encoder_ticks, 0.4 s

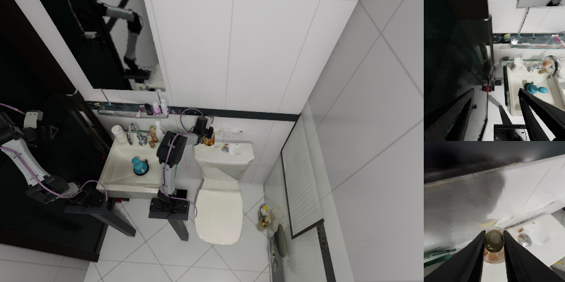R joints -20 112 63 12 0 0, 486 -408 211, 75 -27 -61, -34 -94 0, 27. L joints 46 63 91 -80 32 34, 217 324 494, 74 0 -67, 0 -100 0, 72. Camera -338 -482 1302, 56 4 -83, 7 -100 0
1816,3327,2763,2188,2046,2046,27,2568,2764,3080,1133,2415,2440,72

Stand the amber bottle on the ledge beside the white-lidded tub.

1823,3303,2745,2200,2051,2052,0,2568,2764,3080,1133,2415,2440,71
